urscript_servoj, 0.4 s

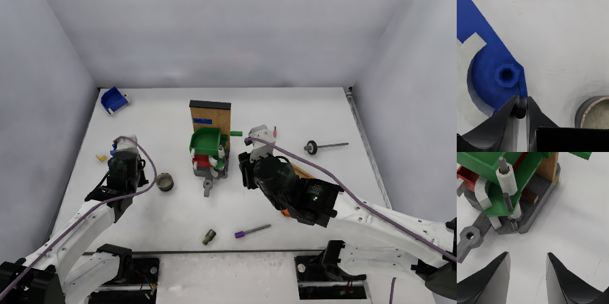R joints 61 64 52 -17 32 18, 236 -52 232, 83 39 -40, 41 -91 -2, 26. L joints -14 59 27 -8 -20 -13, 288 291 92, 79 17 -59, 18 -98 -4, 7. Camera -109 9 852, 53 -2 -85, -2 -100 1
servoj([1.0611, 1.1133, 0.9133, -0.2947, 0.5644, 0.3083]) # right
rq_move(182) # right
servoj([-0.2357, 1.0311, 0.4764, -0.1349, -0.3485, -0.2223]) # left
rq_move(236) # left

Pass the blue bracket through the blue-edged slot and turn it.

servoj([-0.2435, 1.0184, 0.5272, -0.2315, -0.3598, -0.2353]) # left
rq_move(255) # left
